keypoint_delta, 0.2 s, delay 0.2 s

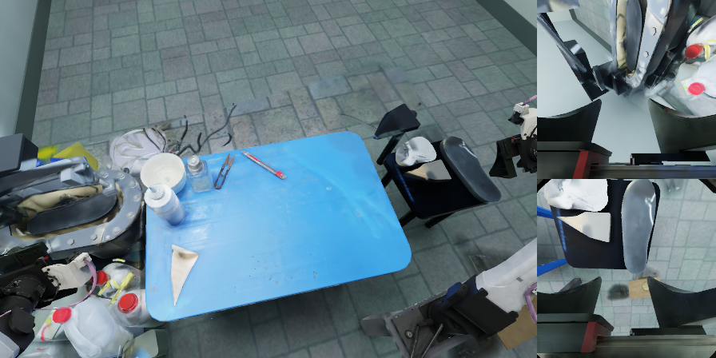R 661 670 396, -10 89 45, 95 -5 30, 86. L -528 635 125, -30 61 73, 23 79 -57, 87. Camera 860, 0 88 47, 100 0 0

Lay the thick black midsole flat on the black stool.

R494481492499502502508499503 L500500500500503498499496503
